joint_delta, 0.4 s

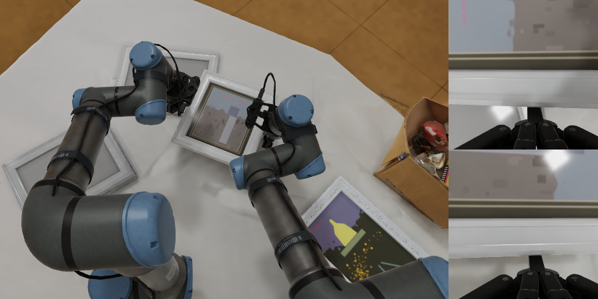R joints -56 -102 -112 -44 93 -52, 540 -35 120, 15 15 -98, 99 -9 13, 0. L joints -70 -102 -109 -56 77 115, 569 250 118, 11 -19 -98, -99 10 -13, 1. Camera 125 -14 1148, 30 9 -95, 28 -96 0

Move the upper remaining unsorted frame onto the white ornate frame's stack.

R489529463517506501500 L479515482506494493499
